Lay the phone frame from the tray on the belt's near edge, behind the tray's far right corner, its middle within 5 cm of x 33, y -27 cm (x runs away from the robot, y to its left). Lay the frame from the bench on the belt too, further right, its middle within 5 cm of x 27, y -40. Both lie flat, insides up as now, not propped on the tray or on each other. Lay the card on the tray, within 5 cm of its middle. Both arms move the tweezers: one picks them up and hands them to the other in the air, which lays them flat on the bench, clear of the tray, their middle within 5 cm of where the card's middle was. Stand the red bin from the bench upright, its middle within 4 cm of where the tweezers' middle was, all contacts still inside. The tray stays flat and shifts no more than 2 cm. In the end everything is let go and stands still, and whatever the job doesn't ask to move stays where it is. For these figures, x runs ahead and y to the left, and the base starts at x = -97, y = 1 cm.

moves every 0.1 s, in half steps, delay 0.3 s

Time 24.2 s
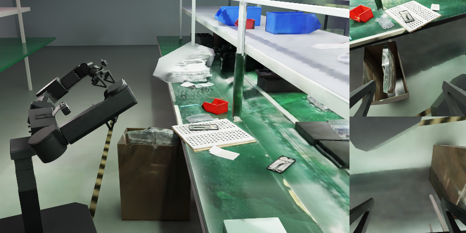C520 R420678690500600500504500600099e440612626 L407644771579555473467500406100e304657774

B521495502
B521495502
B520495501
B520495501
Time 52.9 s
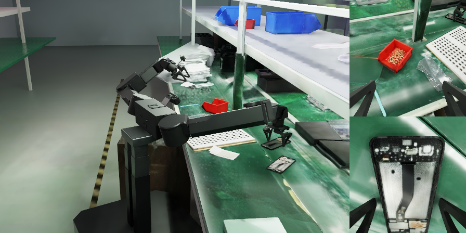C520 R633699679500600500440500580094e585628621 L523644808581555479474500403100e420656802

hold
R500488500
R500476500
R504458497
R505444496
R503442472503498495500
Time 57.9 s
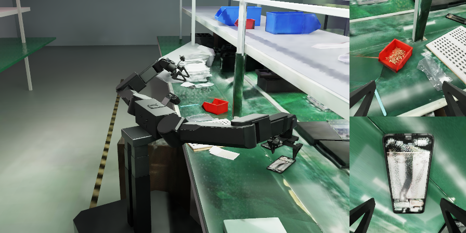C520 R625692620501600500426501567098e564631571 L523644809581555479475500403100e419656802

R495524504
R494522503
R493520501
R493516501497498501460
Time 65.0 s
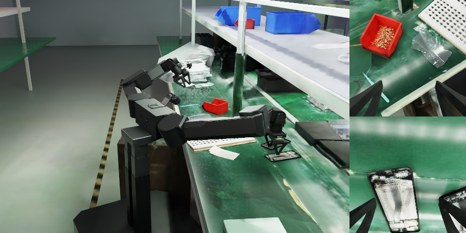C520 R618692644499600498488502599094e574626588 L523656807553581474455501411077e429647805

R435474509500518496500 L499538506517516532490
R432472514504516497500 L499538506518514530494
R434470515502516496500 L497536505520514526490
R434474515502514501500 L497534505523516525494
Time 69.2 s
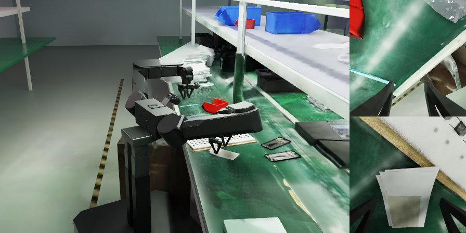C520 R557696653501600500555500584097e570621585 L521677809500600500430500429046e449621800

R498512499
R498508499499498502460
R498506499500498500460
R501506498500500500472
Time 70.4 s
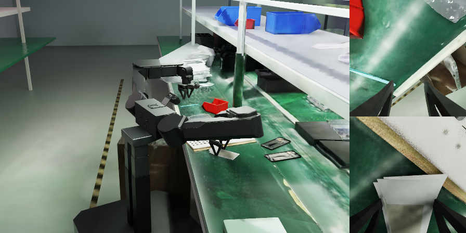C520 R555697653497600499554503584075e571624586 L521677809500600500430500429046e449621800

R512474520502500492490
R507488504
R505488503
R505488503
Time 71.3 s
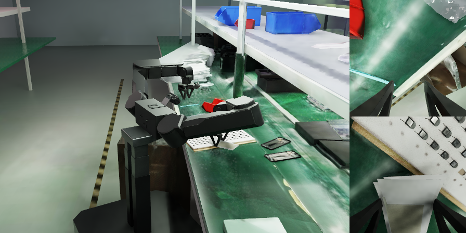C520 R556689659500600499554501584075e570618590 L521677809500600500430500429046e449621800

hold
hold
R497498510500496500490 L501498503500504500500
R497498519500494500490 L500498504500508500500
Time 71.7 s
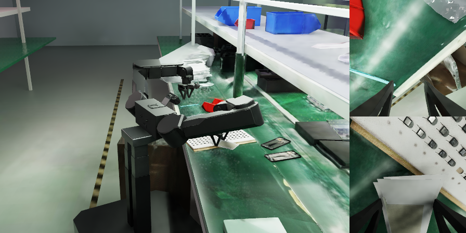C520 R556689659500600500555500584075e570617590 L521677809500600500430500429046e449621800

R494500542500484500490 L501498512500520500500
R491502561499476502490 L504500518499532502500
R490506571499472502490 L509498523499534502500
R491508574499474502490 L509504523499534502500
R492508572499474502490 L507506522497532501500
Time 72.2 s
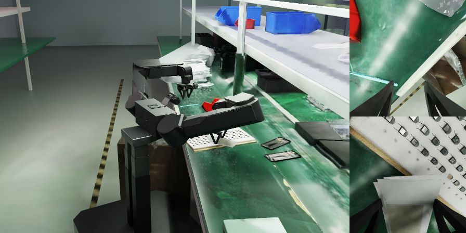C520 R555688664501600500548500588075e572615596 L520676810501600500421501439046e450621800

R491542574499474502490 L509540518500530500500
R494540546501486503490 L509538509498516499500e511538522
R489528512498496508490 L501528498493504501500
R497494494e502494496 L493498501e495496504
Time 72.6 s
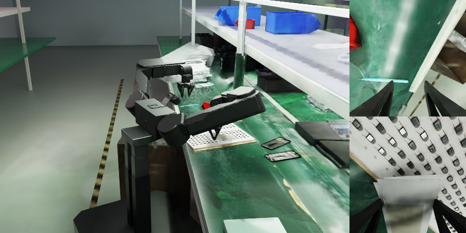C520 R554688679503600500530499595075e577614613 L521676814500600502408501462046e455621800

R504484497 L502478501
R505496496 L503492499
R504502497 L504496497
R504502497 L503496499
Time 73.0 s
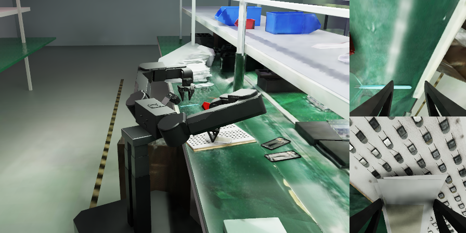C520 R552693683500600500526501597075e581617621 L521682815499600501406500465046e456626803

hold
hold
hold
hold
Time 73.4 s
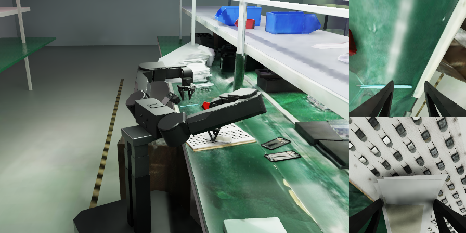C520 R553693683500600500526500597075e580617621 L521681814500600500406500465046e456626803

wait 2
R499500506499498502490 L501504498
R497500514499494502490 L500508500
R495500540500486500490 L500524500
R489500564500478500490 L497546501
R484500578499474502490 L492552503498504504500e497526510
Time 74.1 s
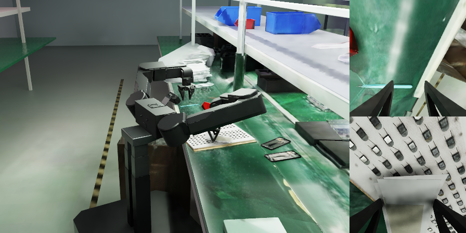C520 R553693683500600500525500597075e580617623 L522680814501600500406501465046e456627803

R488532579500474500490 L487578504499506502500e490552520
R493534553502486501490 L490552502
R485522519498496508490 L485540494494500503500
R491504504 L490508497
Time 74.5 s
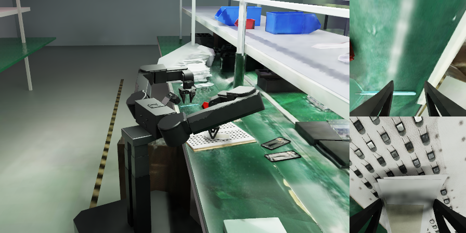C520 R552694693502600500510500599075e581618632 L524687815501600502406502467046e457630804

R492504503 L494500499
R490504502 L494500499
R490504502 L494500499
R491504500 L494500499
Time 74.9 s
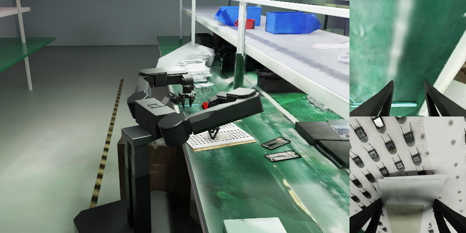C520 R552696698502600500506499600075e583622638 L523694815500600501405500468046e457635806

R493504501 L496498500
R495504502
R495502502
R495502502
R495502502
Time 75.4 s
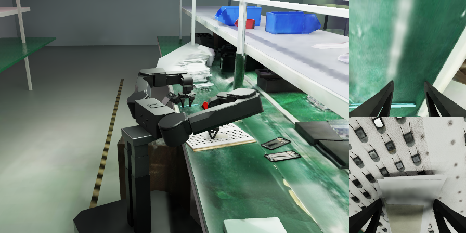C520 R552696698501600500506500600075e583622638 L522694815500600501405500468046e456635806

R495502502
R494502499
R494504499
R495502502
R495502502
R495490502
R496478500
R495472509499496497490
R498468517500494496490
R498474542501486494490
R501480559503484495490
R501484550505490494490
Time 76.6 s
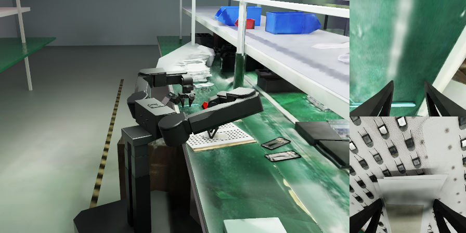C520 R549695698497600498504502600075e582621641 L522694815500600501405500468046e456635806

R499490540505492496490
R501494537504490497490
R497494544503488499490
R500492530501494498490
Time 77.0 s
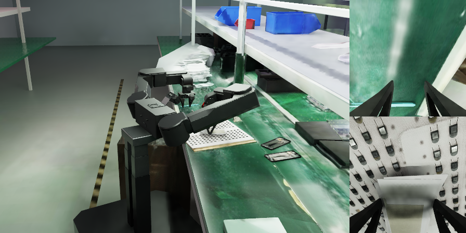C520 R548693706499600498495502600075e580620649 L522694815500600501405500468046e456635806

R505492521502498496490
R505492516503496495490
R504500513503496495490
R504506509
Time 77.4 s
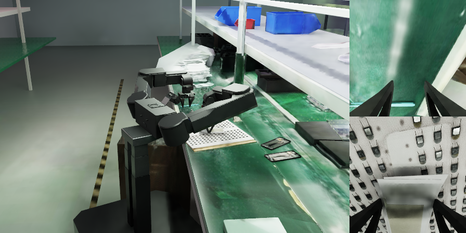C520 R547693711498600498489502599075e580622654 L522694815500600501405500468046e456635806

R504510505
R504502505
R505502503
R505506503
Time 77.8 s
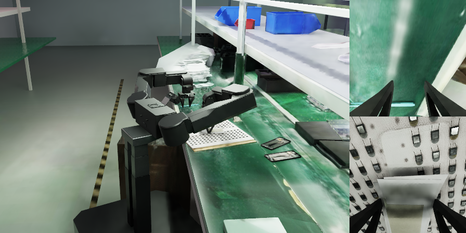C520 R547695713499600498488502599075e580623656 L522694815500600501405500468046e456635806

R504506502
R504502502501500498521
R504502502501500498521
R504500502501500498517
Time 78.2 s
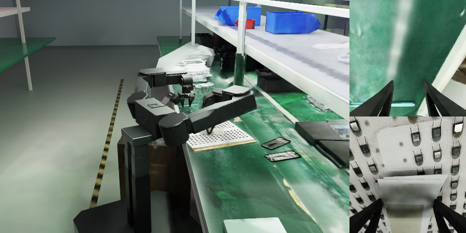C520 R547696713499600498488501599075e581625656 L522694815500600501405500468046e456635806

R504500500e497492501
R506500501
R506498501
R507498499
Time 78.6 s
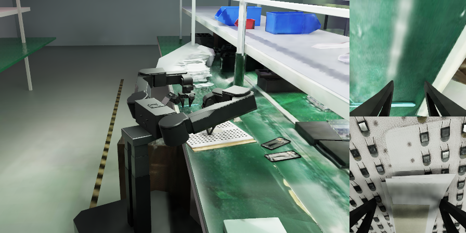C520 R547696713498600499488501599093e581625656 L522694815500600501405500468046e456635806

R507498499
R507498499
R507498499
R507498499
R507498499
R507498499
R507498499
R509498500
R511498497
R512498490
R515498485
R516498481
R516492481
R515488485501498494500
R513462489501498494500
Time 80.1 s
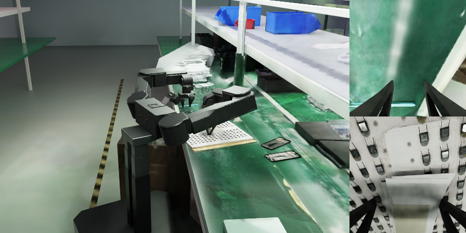C520 R547696713497600499488500599093e581625655 L522694815500600501405500468046e456635806

R512440490501498494500
R513412498502502492500
R515402501504502493500
R520404506505502491500
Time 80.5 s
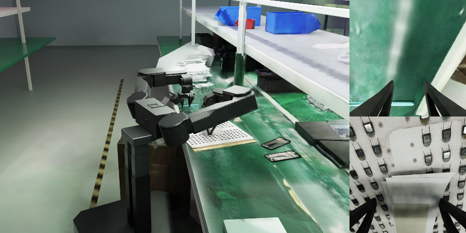C520 R547694711497600498487501599093e580623654 L521694815500600501405500468046e455635806

R515410506504504493500
R515432506504504493500
R512454507505502491500
R505476503
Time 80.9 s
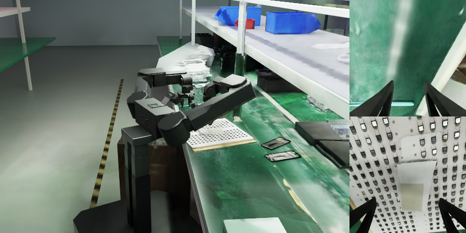C520 R547679710496600498486502599093e575611651 L521694815500600501405500468046e455635806

R504482502
R504482502
R504484502
R504484502
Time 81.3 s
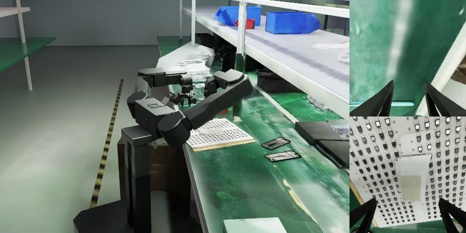C520 R548674711498600499488501599093e572606650 L521694815500600501405500468046e455635806

R504484500
R504488502
R504494502
R502496501
hold
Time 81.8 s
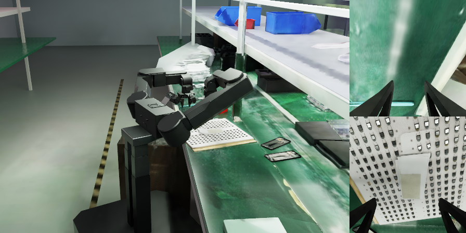C520 R548672711499600499487501599093e571605650 L521694815500600501405500468046e455635806

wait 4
Le505470491
Le509442482
L501488503e514428473
L501492507509504505500e522426471
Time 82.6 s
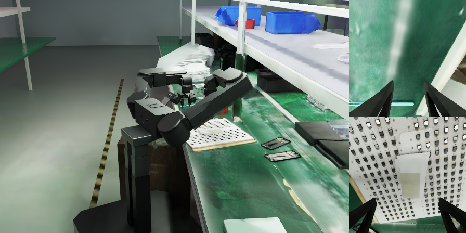C520 R549672711500600499488500599093e570604649 L521695815500600499406500467046e456633805

L492496507508504506500e524424467
L491490518512500504500e515442476
L490484524514500503500e505458487
Re514502503 L492494520509500500500e504468493
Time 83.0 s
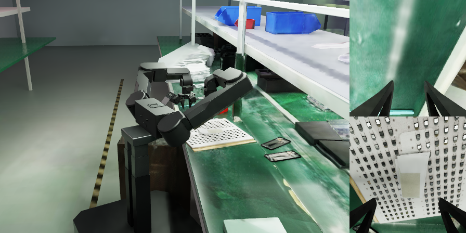C520 R548672711500600499488501599093e570604650 L522695812501600494406499467046e458625802

Re518500505 L492496520509500500500e505466496
Re520498506 L499494511e507466499
R496498495497498505500e520492506 L495490502e509466500
R496486495e514482503 L495486506e508464502
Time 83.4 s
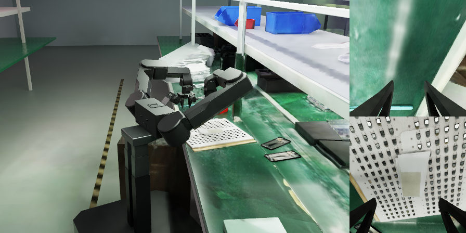C520 R549671711502600500488501599093e571604650 L521695814500600499406500467046e459620800

R497482496e514482503 L490490506e508466502
R497486496e517484502 L490494506e510468503
R497488496e514484503 L491492504e510468503
R499484497e512482502 L493490501e510468503
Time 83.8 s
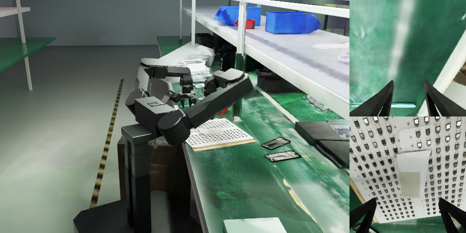C520 R549673711501600499488501599093e572605650 L522694814502600501405502468046e459618800

R499482497e511480501 L495488504e507470504
R501482498e511480501 L497486501e507472504
R503484499e511478501 L500484500e507470504
R500484500e508476502 L499484502e505470503
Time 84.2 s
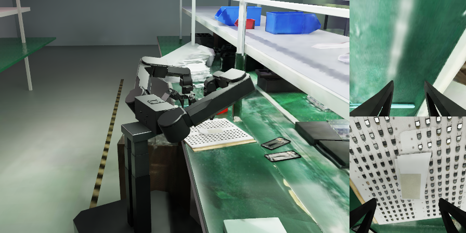C520 R549673711501600499487501599093e574605651 L521695815501600501405501468046e459616801

R498484499e508476502 L497484501e505470503
R501482498e506476501 L497484501e504474502
R500484500e504480500 L497484501e502478501
R500486500e503484499 L499486502e502482501
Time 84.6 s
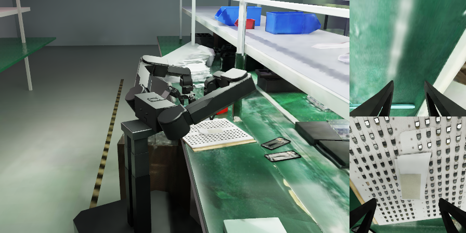C520 R549673711500600499487501599093e576604651 L522695815501600501405501468046e460614801

R502492501 L504490502
R504496502 L505494503
R504496502 L505494503
R502496501 L504496502
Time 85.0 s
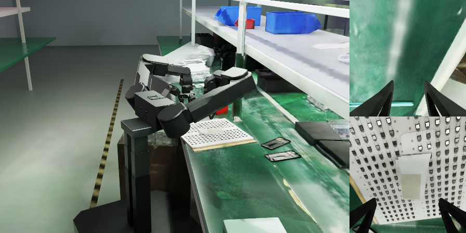C520 R548672711499600499487501599093e576603652 L521694815500600501405500468046e460612801

R502496501
R502496501
R502496501
R502496501
R502496501
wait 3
R502498501501496498500
R502498501501492498500 L500498500500502500500
R504500502502478496500 L501498503500508500500
R505502503502468496500 L501498507500512500500e486540518
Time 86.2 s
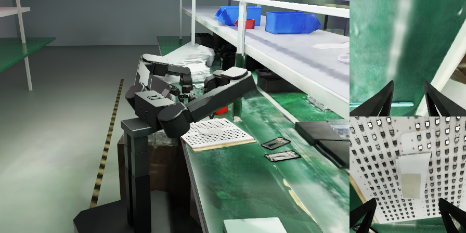C520 R548672711500600499486501599093e576603651 L521694815500600501405500468046e460612801

R499542506500464500493 L505500503496518498500e482554525
R497512505499478502493 L501512507496510498500
R484496501497474505500 L503504499494512499500
R500470504504464488500 L504494509498526499500
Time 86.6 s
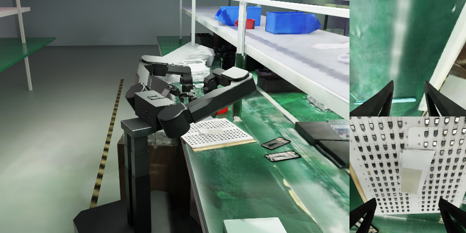C520 R551671711506600501471501596092e577604651 L521692816500600502403500476046e459615803

R485486494501456494500 L505502498493532496500e499498502
R482510491498454495493 L501500489494536499500e503464490
R480516487498454499493e491474486 L491488509504538505500
R486520488500456500492e473446479 L503476506502536501500
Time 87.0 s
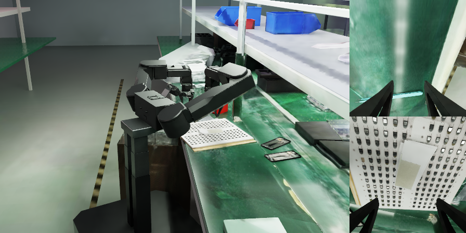C520 R554669713507600505454499589086e574600650 L522693820501600500401502488046e458621805

R517506477498464487500 L501480507503536504500
R512498486500464491494 L500482509503536504500e495486497
R507508486500464496500 L501480512504534502500e489498503
R507510488500464496494 L505486503498534499500
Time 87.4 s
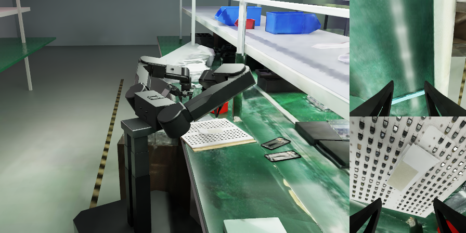C520 R552671714507599510428499569076e572596648 L521692822501600498401501513046e457615803

R508504489502464496500 L497488514500532500500
R506504492504464497494 L495482518500530500500
R509504491504464497500 L496480520501530498500
R507504490504464497494 L497480523501530498500
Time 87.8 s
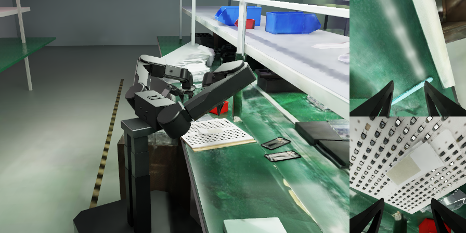C520 R554671713508599515412500547068e570591642 L522690824499600500408500539046e457613802

R506506492503466499500 L496480525501528498500
R506506492503464499494 L498480526502528496500e475518509
R509508496504464500500 L498478526502528496500e474522511
R509510496505466503494 L502484522498528495500
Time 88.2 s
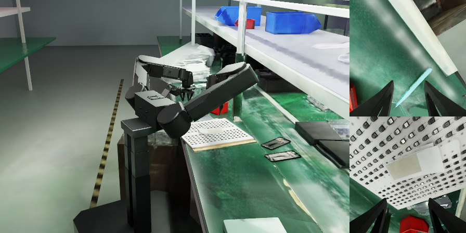C520 R555670713505598521402501520061e571592636 L521687826499600499421500562046e454614802

R513514498504468505500 L498500521499530502500
R512514499502468505494 L494500524501528503500
R513512500502470505500 L496502525502526501500e489528512
R512510502503484504500 L495506518500514500500e489532512
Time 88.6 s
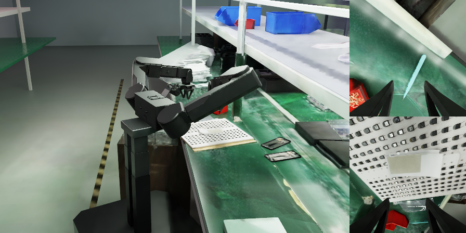C520 R555669713500596527400503491053e573594630 L522683829501600500439501579046e450617803

R512510502504482505500 L497510514496514498500
R506508501504468505500 L498502517500524500500
R510510503502484505500 L498498517500514500500
R513508505502486505493 L497502514500504500500
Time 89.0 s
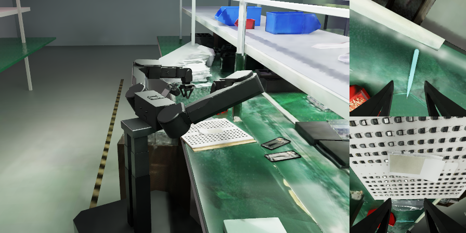C520 R557670713493596528405502470048e576599627 L522683832500600500455500589046e449620804

R505506503503472504493 L498504508500506500500
R511510506503482506500 L499504506
R512508504502494505500 L499504506
R505506503 L497504505
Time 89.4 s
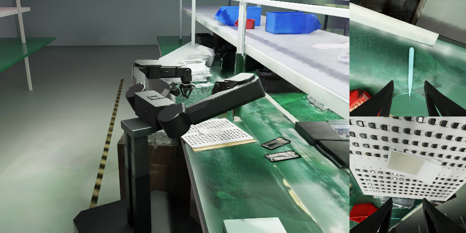C520 R557670712486595528412502452043e578602626 L521683834501600500465500594046e449621805

R502508501 L498502504e497512505
R502510501 L498502504e497512505
R500510500 L499504502
R500510500 L498500504
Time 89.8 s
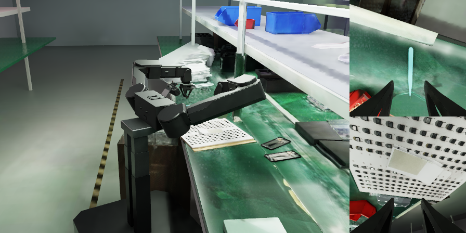C520 R558670713483594529415501447041e580604626 L522683834500600501466499594045e449621805

R500506500
hold
hold
hold
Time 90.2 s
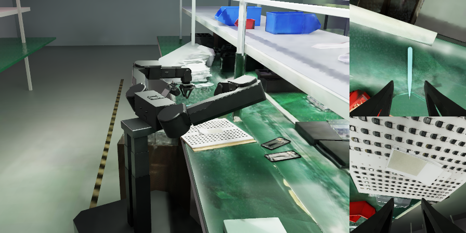C520 R558671713482594528415500447041e580605626 L521683835501600500466500594045e449622805

hold
hold
hold
L492512503500500500495
